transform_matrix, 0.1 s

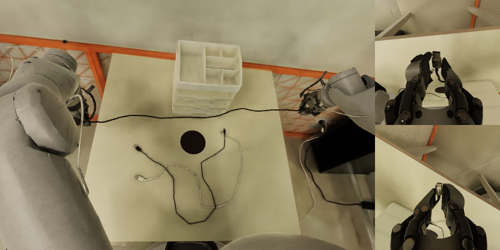R 613 -354 126, 27 -5 -96, -87 -45 -22, 10. L 478 475 131, 1 -1 -100, 100 -7 1, 15. Camera 125 211 863, 44 -11 -89, 2 -99 14
right matrix: 0.419 -0.866 0.273 0.613 -0.892 -0.449 -0.052 -0.354 0.168 -0.221 -0.961 0.126; gripper: 0.010
left matrix: 0.073 0.997 0.006 0.478 0.997 -0.073 -0.011 0.475 -0.010 0.006 -1.000 0.131; gripper: 0.015

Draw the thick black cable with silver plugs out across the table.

right matrix: 0.385 -0.875 0.295 0.614 -0.907 -0.418 -0.055 -0.351 0.171 -0.246 -0.954 0.092; gripper: 0.000
left matrix: 0.076 0.997 0.004 0.478 0.997 -0.076 -0.006 0.476 -0.006 0.004 -1.000 0.095; gripper: 0.000
